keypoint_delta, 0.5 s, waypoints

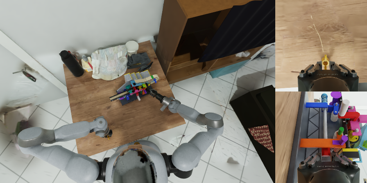R 49 1181 489, -81 -3 59, 1 -100 -4, 24. L -242 1248 93, 2 99 -15, 98 1 22, 21. Camera 1264, -1 93 36, 100 1 0

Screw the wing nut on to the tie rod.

R499500499499475499498522501 L502472539506497520547502529
